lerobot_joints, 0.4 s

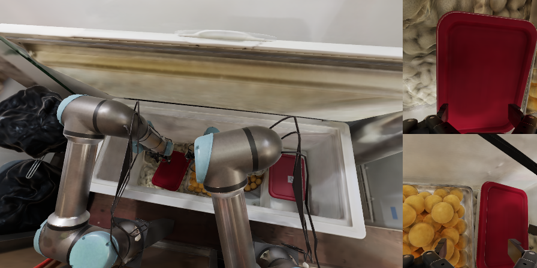R joints 109 -29 104 -152 -65 23, 409 105 369, -33 34 -88, 17 94 30, 88. L joints 85 -22 106 -146 -106 -174, 403 320 292, -48 -23 -85, -5 -96 28, 87. Camera 182 -47 1456, 36 12 -92, 15 -99 -7
{"right_j1.pos": 108.8, "right_j2.pos": -29.2, "right_j3.pos": 104.1, "right_j4.pos": -151.9, "right_j5.pos": -65.0, "right_j6.pos": 22.7, "right_grip.pos": 100, "left_j1.pos": 84.6, "left_j2.pos": -21.9, "left_j3.pos": 106.2, "left_j4.pos": -146.0, "left_j5.pos": -105.5, "left_j6.pos": -174.2, "left_grip.pos": 100}

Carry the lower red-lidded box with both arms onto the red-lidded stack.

{"right_j1.pos": 111.4, "right_j2.pos": -25.7, "right_j3.pos": 100.3, "right_j4.pos": -152.1, "right_j5.pos": -63.4, "right_j6.pos": 26.9, "right_grip.pos": 100, "left_j1.pos": 86.6, "left_j2.pos": -20.4, "left_j3.pos": 104.5, "left_j4.pos": -144.5, "left_j5.pos": -107.2, "left_j6.pos": -170.6, "left_grip.pos": 100}
